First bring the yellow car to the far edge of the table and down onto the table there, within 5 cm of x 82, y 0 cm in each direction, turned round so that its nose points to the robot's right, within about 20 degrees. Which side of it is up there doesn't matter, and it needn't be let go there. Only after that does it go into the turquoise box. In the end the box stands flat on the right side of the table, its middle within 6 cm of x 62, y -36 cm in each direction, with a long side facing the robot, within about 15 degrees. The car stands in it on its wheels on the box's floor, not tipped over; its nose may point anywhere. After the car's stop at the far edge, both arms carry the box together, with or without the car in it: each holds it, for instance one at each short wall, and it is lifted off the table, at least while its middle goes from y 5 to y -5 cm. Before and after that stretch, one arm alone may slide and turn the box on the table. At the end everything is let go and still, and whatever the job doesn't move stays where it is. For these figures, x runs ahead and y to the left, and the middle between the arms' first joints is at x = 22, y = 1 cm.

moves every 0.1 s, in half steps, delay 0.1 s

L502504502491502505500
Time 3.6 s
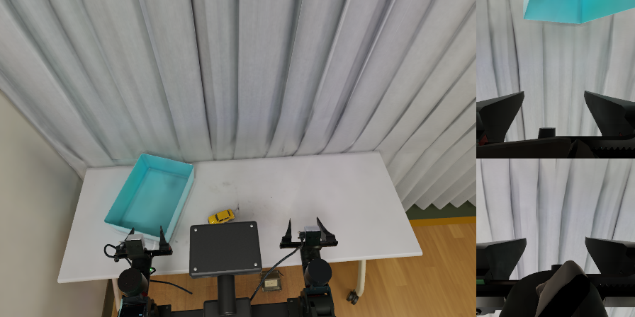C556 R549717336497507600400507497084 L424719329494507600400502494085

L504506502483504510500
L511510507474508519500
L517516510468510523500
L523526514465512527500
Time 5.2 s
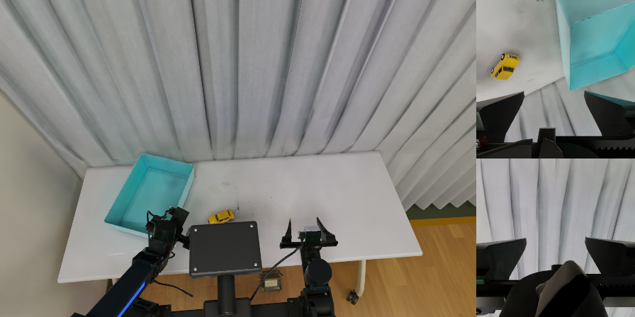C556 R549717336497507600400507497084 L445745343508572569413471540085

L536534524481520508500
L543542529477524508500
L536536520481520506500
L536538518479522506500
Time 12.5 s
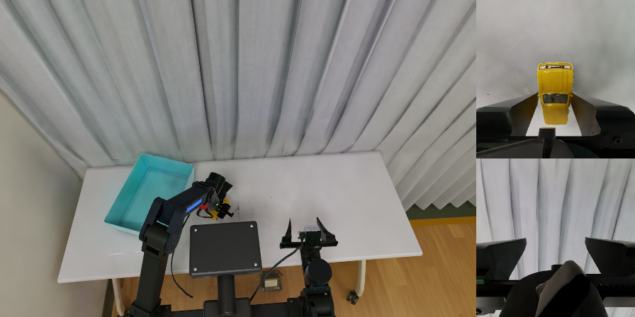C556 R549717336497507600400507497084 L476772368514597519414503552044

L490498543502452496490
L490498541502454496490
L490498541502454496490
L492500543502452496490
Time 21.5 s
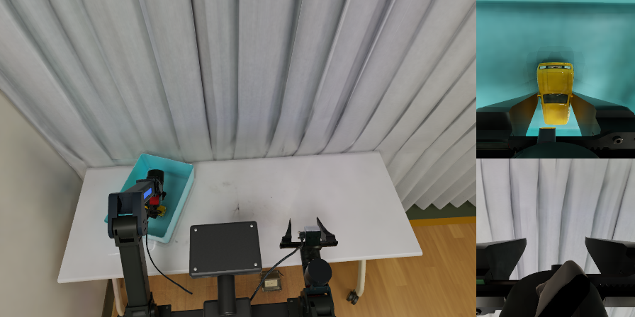C556 R549717336497507600400507497084 L409781370474596510476503403044

L496506498
L498500498500500504522
L498498498500500504522
L498498498500500504516
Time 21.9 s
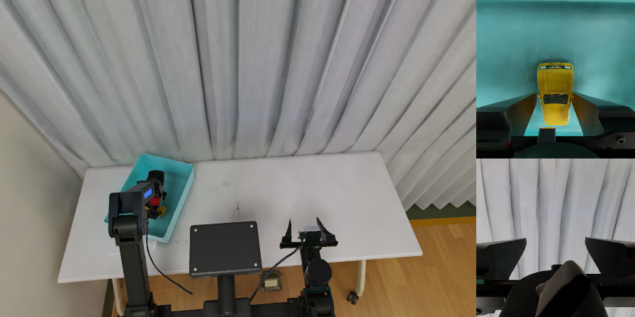C556 R549717336497507600400507497084 L409782370474596510476504403062

L496498496
L496496496
L496496496
L498496496
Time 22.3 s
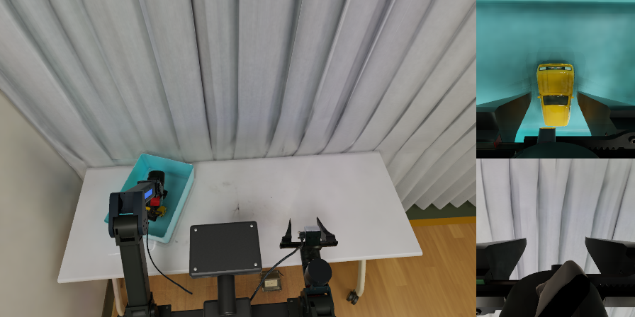C556 R549717336497507600400507497084 L409782370473596510476504403064

hold
hold
hold
hold
hold
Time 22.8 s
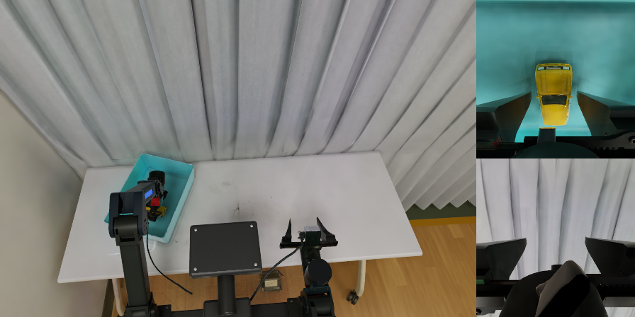C556 R549717336497507600400507497084 L408782370472596510476503403064

L500488500
L500474502
L500442502500500498500
L500418502
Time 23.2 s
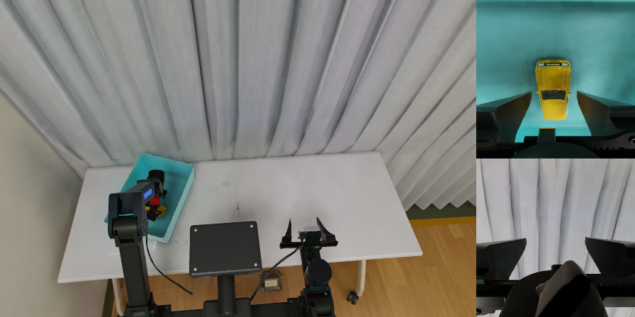C556 R549717336497507600400507497084 L408777369472596510476503403064

L495402487499502490500
L493402471498502484500
L484420440496502478487
L482438424498502476487
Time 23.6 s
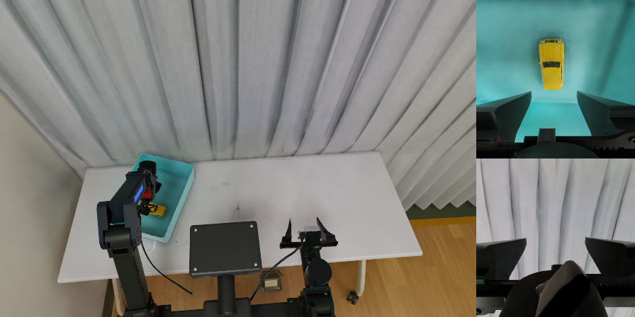C556 R549717336497507600400507497084 L406758366479597511476506403059

L480470418498502476492
L483490428498504480500
L488500444500504482500
L490500457502504484500
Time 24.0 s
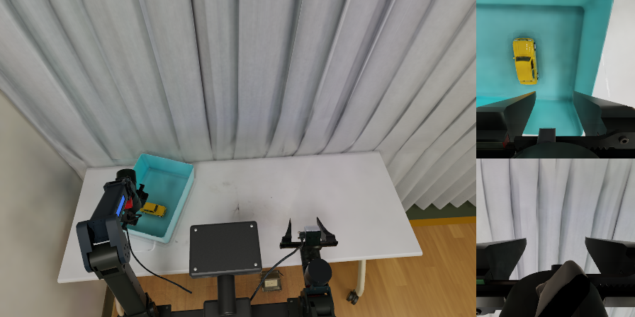C556 R549717336497507600400507497084 L402754350491599508477506403051

L491498467503504486500
L494498475503504488500
L496498481503504490500
L497498486503502492500
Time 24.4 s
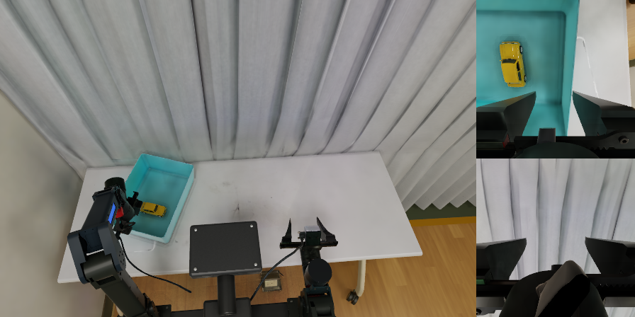C556 R549717336497507600400507497084 L400754344497600509477508403051

L497498488503502494500
L501498494
L500498496503502494500
L499498494503502494500
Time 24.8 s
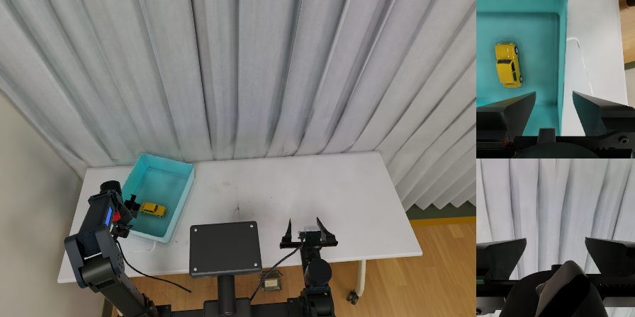C556 R549717336497507600400507497084 L400754342499600509476509403051

L497500488503500492500
L499500490503500494500
hold
L504498502
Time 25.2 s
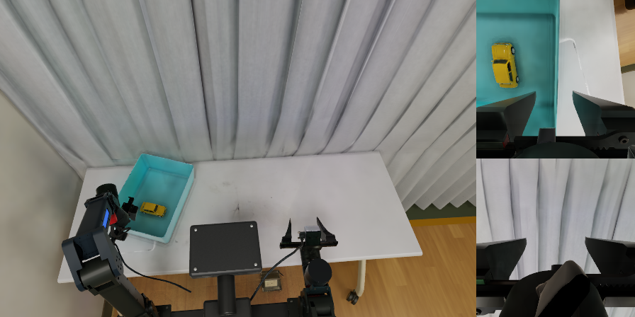C556 R549717336497507600400507497084 L399754340501600509477509403051

L504498504
L504498504
L502498504
hold
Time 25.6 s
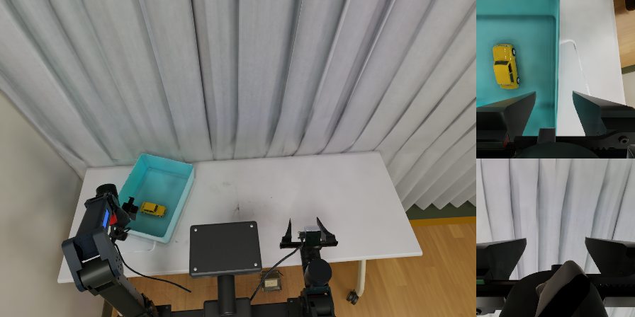C556 R549717336497507600400507497084 L399754340502600510477510403051

hold
hold
L500516502
L500532502
L500558500
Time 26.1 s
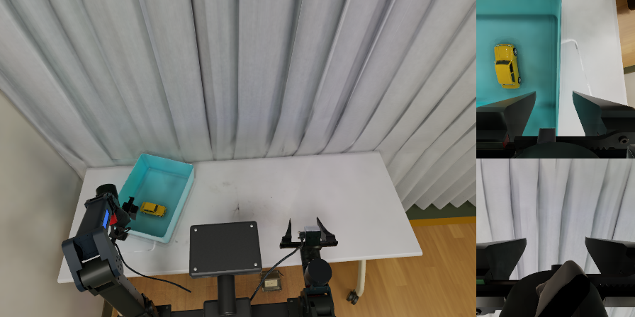C556 R549717336497507600400507497084 L399756340502599511477511403051

L500576498
L500564500
R498502502494500499500 L500550502500500500460
R495504506488500501500 L500544504502500500460
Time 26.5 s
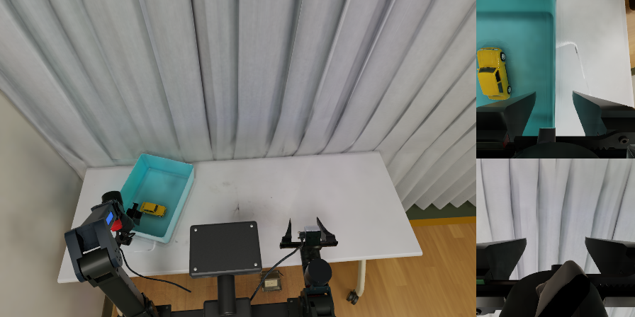C556 R549717336497508600400507496084 L399767340502599510477511403038

R489508511478498502500 L500532500500500500462
R486510515470500501500 L500516500500500500482
R480518522464500502500 L500504498
R475522526462500502500 L500504496
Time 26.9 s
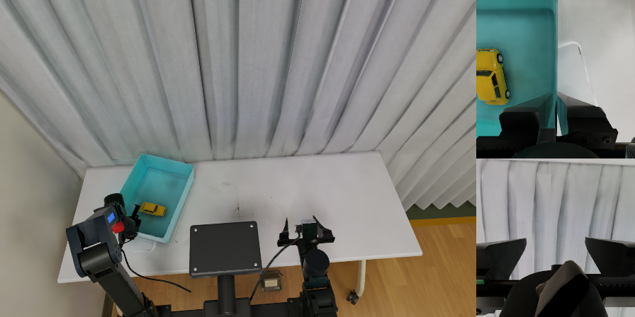C556 R546720339495527596400506493084 L399771340503599511476511404003

R469528533462500502500 L496506496498502500500
R464530539462500502500 L494506495498504500500
R459534544464502502500 L488504495498518500498
R457534546466502503500 L483504492498530502498
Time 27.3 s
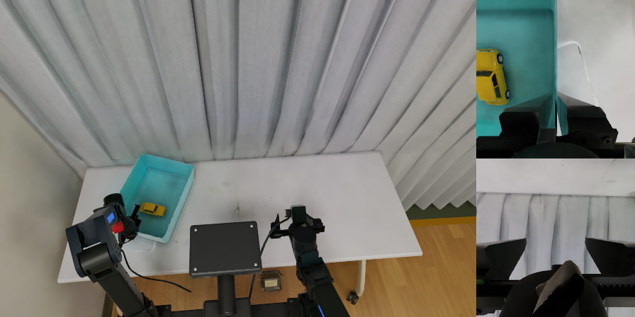C556 R539727345493552585400503491084 L399771340503599511474512404003

R471522533478502502500 L487506491498530502498
R471524533478502502500 L499504494498534500498
R464530541472502501500 L509504495498538500498
R468526535476500500500 L513504495498534500498
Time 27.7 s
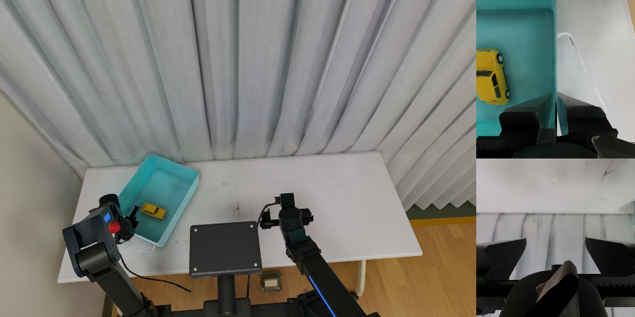C556 R532733353493566575400501491084 L396771340504599511458512410003

R467528533474500501466 L524506500498536500498
R460536538470500501466 L535504508496540498498
R463530530474500501479 L533504507496536498498
R465532529474500501500 L539506514496536498498
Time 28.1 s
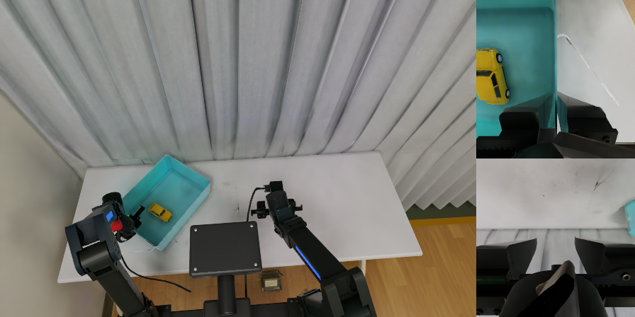C556 R525738359493577563400499490051 L400771342505599510441511420003

R460536536468500501500 L542504522496538498498
R465532531474498501500 L538504522496534498498
R465536527472498501500 L544506525496536498498
R461540532466498501500 L547506531496538498498
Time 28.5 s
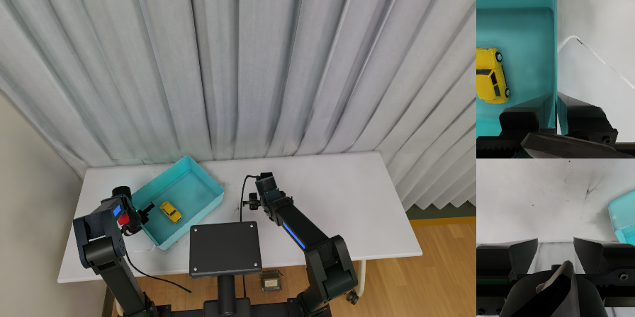C556 R519744366492586550401497490051 L405771347507599509427511433003

R467534525472500501500 L540506526496532498498
R470532517470500501500 L547506529496536498498
R468534523464500500500 L553506535496538498498
R474530517472498499500 L546506527496532498498
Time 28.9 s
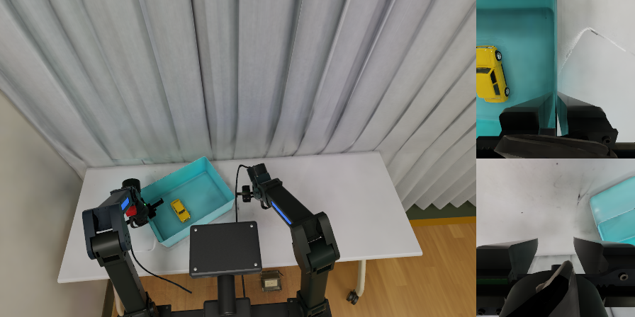C556 R512749374490594533401493490051 L412771356509599507415511448003

R481530506468498499500 L547506529496534498498
R481526508466500499500 L545506531494534497498
R485524507472500499500 L541506528496530498498
R492522495472500499500 L536508524496530498498
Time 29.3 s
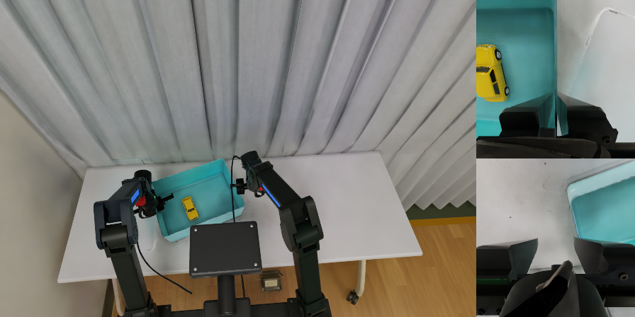C556 R508752377490598518401491491051 L419771363510599505407511465003

R494518495474500499500 L528508523496528498498
R494516497474498499500 L524508523496526500498
R497518492476498498500 L522508516496524500498
R499514490482498498500 L517508508496518498498
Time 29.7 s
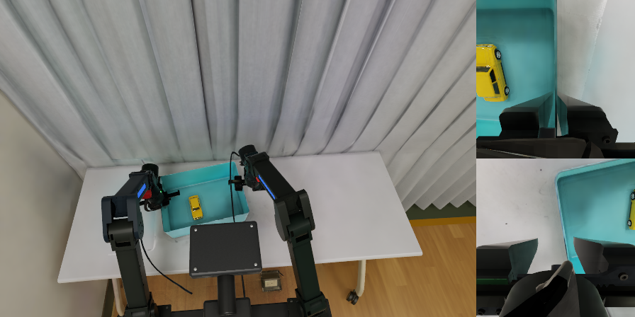C556 R506754378489599506401490492051 L423771368510599503403511477003

R501512490486500499500 L514508505496516498498
R501512494488500499500 L509508507496516500498
R501512494488500499500 L511508509496516500498
R501512492488498497500 L511508509496516500498
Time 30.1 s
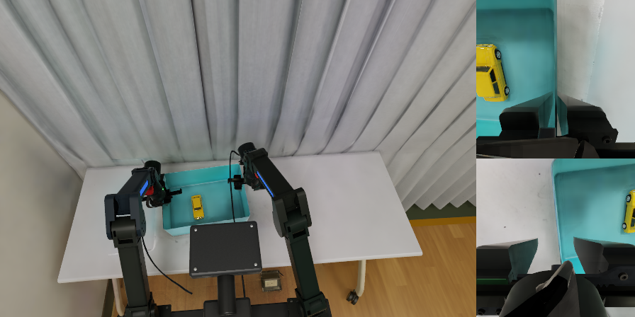C556 R506754379489599501401489493051 L424771371511599502402511484003

R501512492488498497500 L511510507496516498498
R503512492490498497500 L510510503498512498498
R503512490492500499500 L508510497498508500498
R503510490494500499500 L509510495498506500498
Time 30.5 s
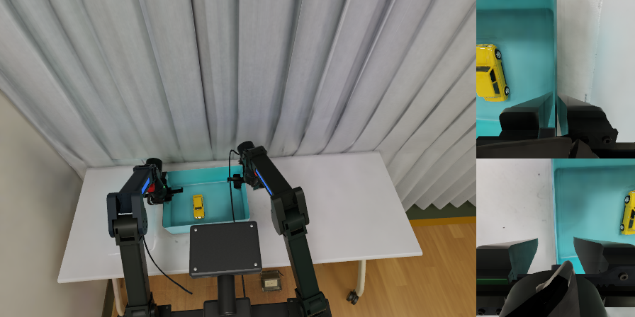C556 R505754379489599499401489492051 L424771372511599502401511488003

R503510490494500499500 L509510495498506500498
R503510490494500497500 L509510495496506498498
R503508492 L508510497498506498498
R500506496 L507508495498506500498
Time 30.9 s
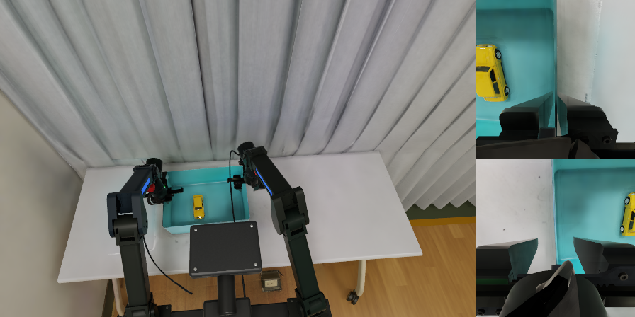C556 R506755378489599497401489493051 L424771373511599502401511490003

L505508494
L503508494
L503506494
L503506494
L503508494
L503508494
R498500504 L503506494
R495500508500498500500 L503506494
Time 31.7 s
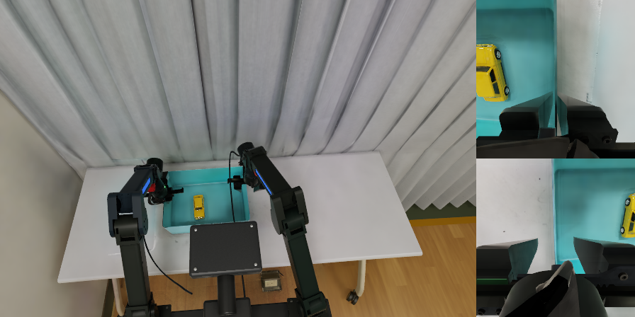C556 R506756378490599496401489493051 L425771373511599502401511490003

R495504510 L503508494
R495508510500496500500 L503508494
R497530506 L503506494
R500548502 L503508494
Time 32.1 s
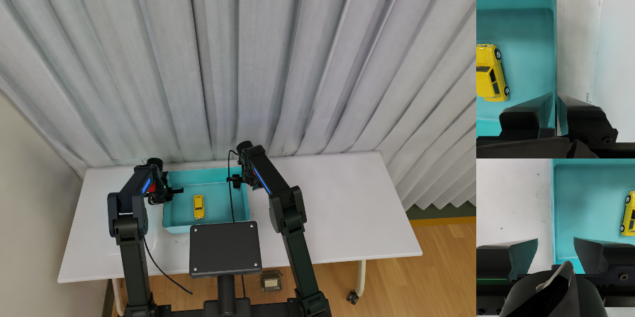C556 R505757379490599496401489491051 L425771373511599502401511490003

R500540500 L503508494
R500536502 L503506494
R498532504 L503508494
R498534504 L503508494
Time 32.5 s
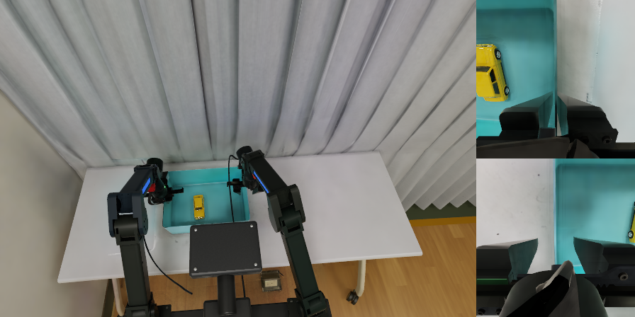C556 R505765379490599495401490491051 L425771373511599502401511490003

R500532502 L503508494
R500526502 L503508494
R500518502 L503506494
R500516502 L503506494
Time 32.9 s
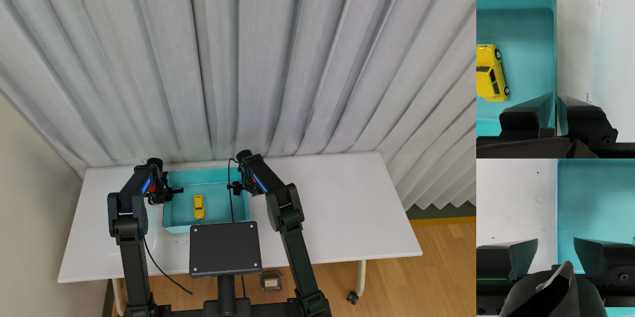C556 R505770379490599495401490491051 L425771373511599502401511490003

R500516502 L503508494
R500518502 L503506494
R500518500 L503508494
R500512500 L503508494
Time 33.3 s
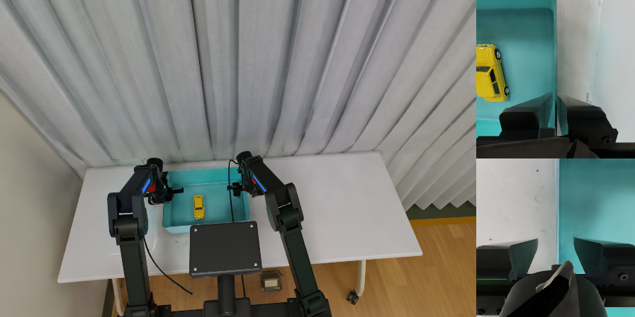C556 R505772379490599496401490491051 L425771373511599502401511490003

R500508500500500500460 L503508494
R500504500500500500460 L503506494
R500502500500500500462 L503506494
R500502500500500500482 L503508494
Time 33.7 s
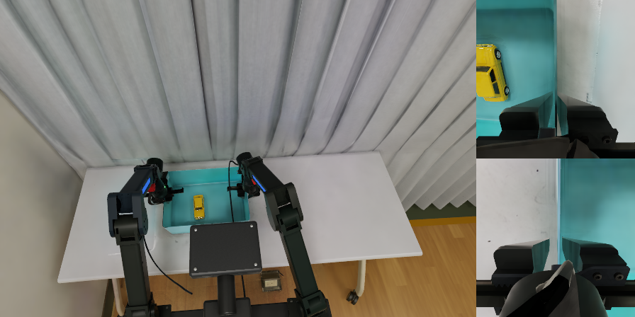C556 R504773379489599495401488491003 L425771373511599502401511491003

R504502502 L503508494
R504502502 L503508494
L501506494
L503506494
L503506494
L501508494
L501506494
L503506494
L501506494
L503508494
L503508494
L501506494
R500490500 L503496494
R500480502 L503486494
R502460500 L503468494
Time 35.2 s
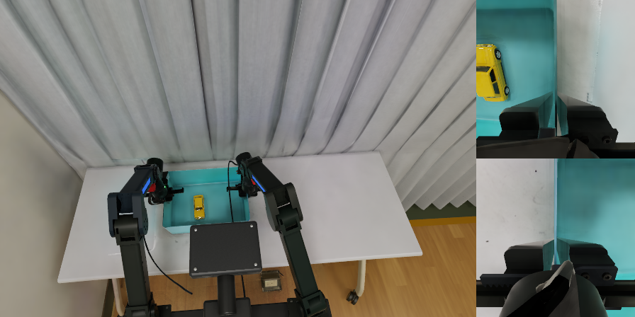C556 R504773379490599495401489490002 L425771373511599502401511491003

R504440500 L505448492
R518438502 L521442496
R532442505 L534444499
R556460504 L556464500
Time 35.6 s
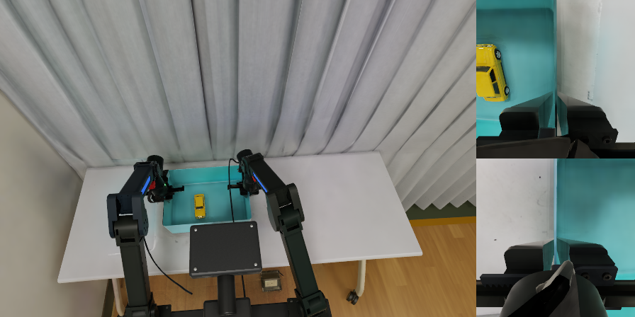C556 R508766378490599494401490491002 L428764372511599501401511491003

R570474499 L571480495
R550480501 L553484495
R550480503 L553484497
R556480504506502503498 L559484498
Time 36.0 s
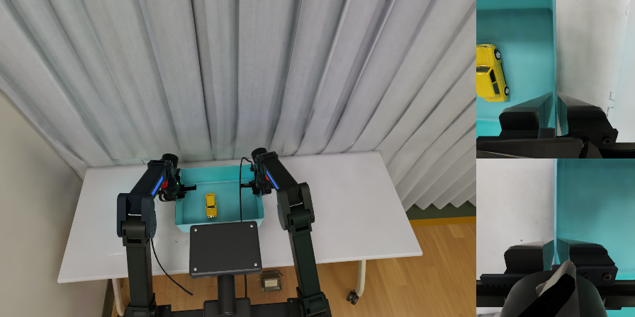C556 R519766377491599492401490491002 L439764372511599500401511492003

R566478505506500503498 L568482499
R572478505506500503498 L574484499
R570478505508500503498 L574484501500500500498
R566480503506500503498 L568488499
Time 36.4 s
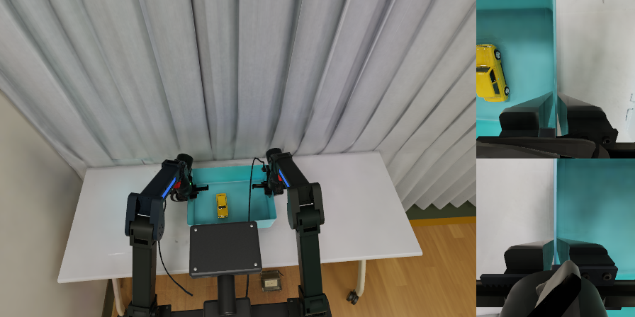C556 R533765376490599493401489492002 L453763372511599500401511493003

R566482503506500503498 L569490497
R562484504506500503498 L565492496
R540482506506498503498 L542492498
R525496507506498503498 L528504499
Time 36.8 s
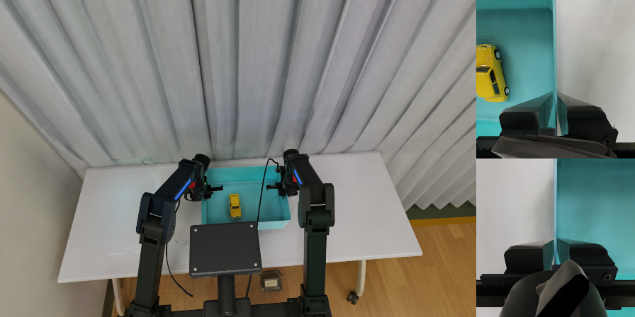C556 R546766376490599493401489493002 L466764371511599500401511493003

R518506506506500503498 L520514498
R513506507506500503498 L514512499
R503508510506498505498 L508514499
R497510510506498505498 L498514498
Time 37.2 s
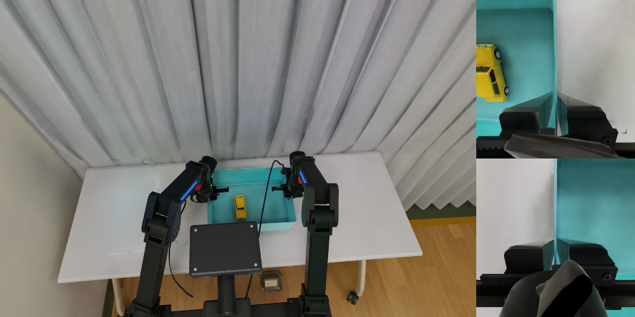C556 R549769375490599493401490493002 L469767371511599500401511494003

R493512509506498505498 L496514498
R493508509506498503498 L494510497
R495504512506500503498 L494508499
R493498511506500505498 L496502500
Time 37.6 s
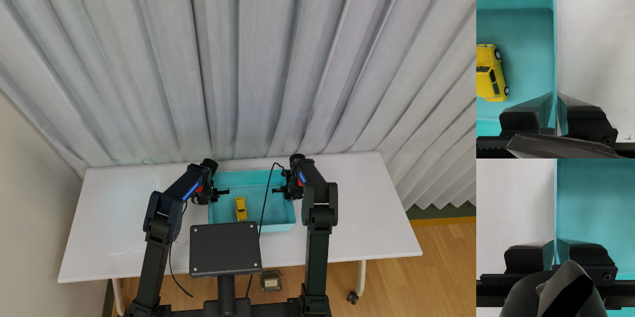C556 R549772375490599493401490493002 L469770371511599500401511493003

R493498509506498505498 L496504500
R493502505 L494508495
R494506503 L494510495
R494504503 L495508493
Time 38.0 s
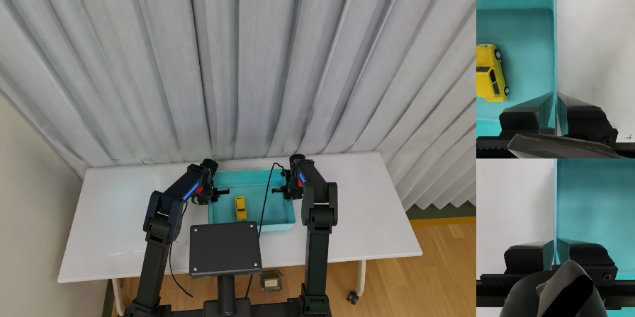C556 R549773376490599495401489493002 L469771372511599501401511493003

R494502503 L495508493
R494502503 L495508493
R494502503 L495508493
R494502503 L495506493
R493502505 L495506493
R494502503 L495508493
R494502503 L495508493
R494502503 L495506493498498500540
R494502503 L495506493498498500540
R494502503 L496482498498498500540
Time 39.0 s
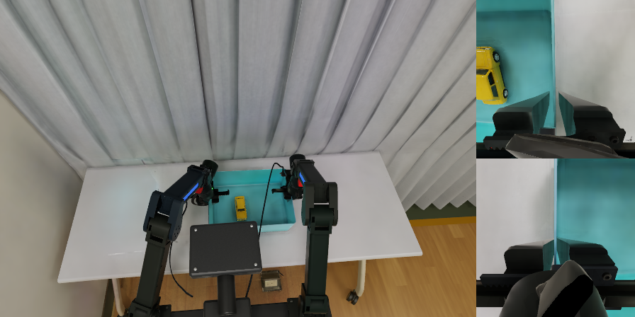C556 R549773376490599495401489493002 L469773370510599500401510494032

R493502505 L499454506500498498527
R493502505 L500430504500498498514
R494502503 L498414504502498498505
R494502503 L496418502
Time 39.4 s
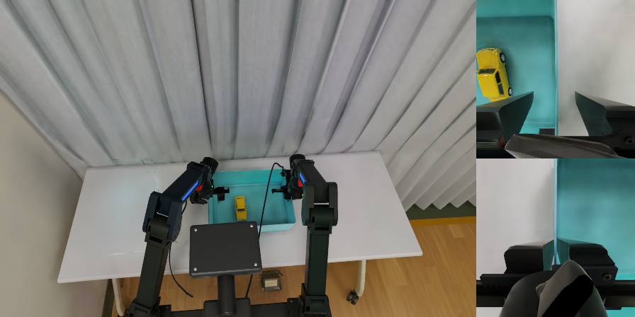C556 R549773376490599495401489493002 L469763371511599499401511494058

R496502504 L494420499
R500502504 L492420497
R500502504 L492432497
R512502503 L483450490
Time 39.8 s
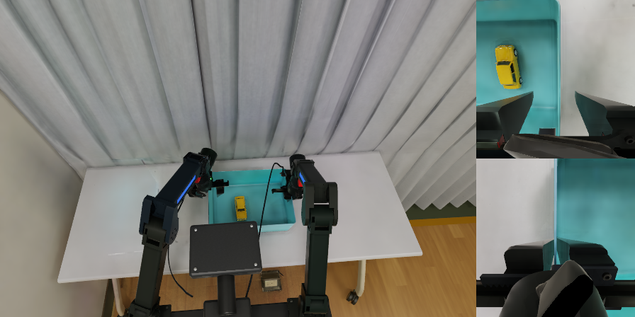C556 R549773376490599495401489493002 L469751371511599500401511494059

R526502505 L472464483
R552502503 L456476475
R568502501 L446484472
R579504496 L446490472
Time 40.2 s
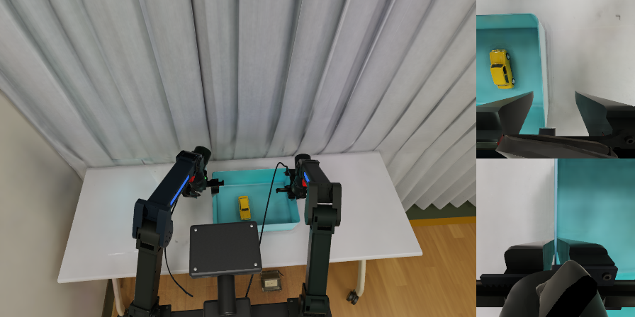C556 R557773377489599497401489492002 L462747366510599498401510494059

R579502494 L448490475
R565502491 L458488482
R563502488 L460488482
R567502491 L458490480
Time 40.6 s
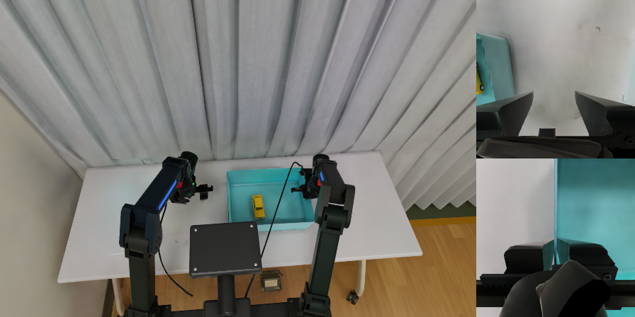C556 R570773378489599498401489493002 L454747361511599498401511494059

R569502491 L456490477
R573502489 L456490479
R572502487 L458490480
R568504487496496502498 L462490482
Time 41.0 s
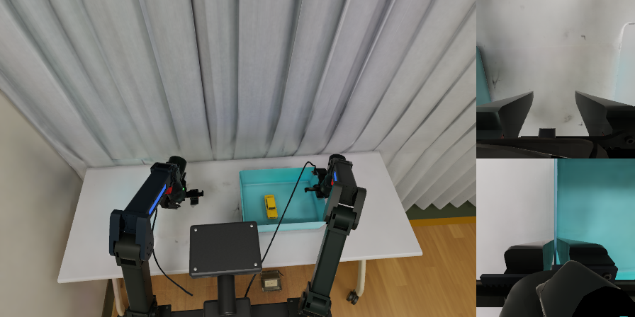C556 R585773378489599499401489492002 L445747356511599498401511493059

R570504487496496504498 L467490485
R571504489496496504498 L471492487
R568504487 L475492489
R562504486 L481490492
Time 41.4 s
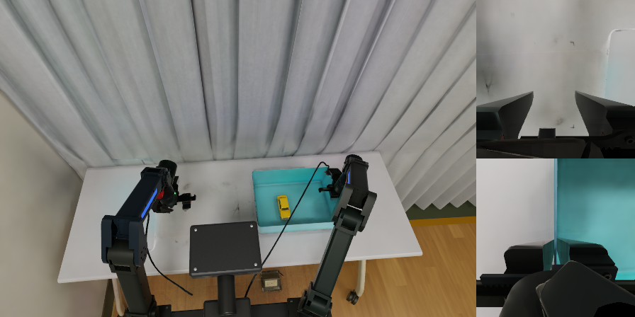C556 R599773378489599498401489492002 L440747352511599498401511494059

R550504487 L488490497
R539504488498496504498 L492492499
R527504489 L494492501
R523504490 L496492502
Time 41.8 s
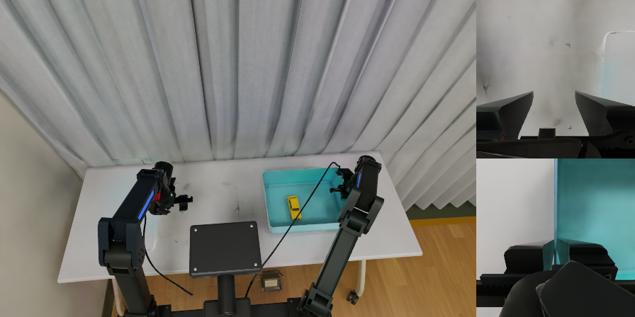C556 R607773378489599498401489491002 L438747351511599498401511494059

R519504490 L498490502
R517504490 L498490502
R515506489 L498492502
R513504491 L498492502
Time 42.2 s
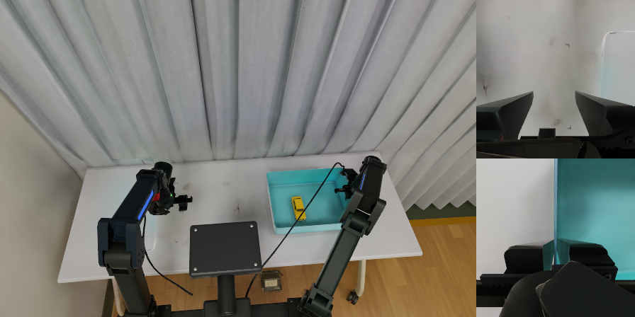C556 R611773378489599498401489491002 L438746351511599499401511494059

R507504491 L500494504
R507506491 L500496502
R509506491
R507504491
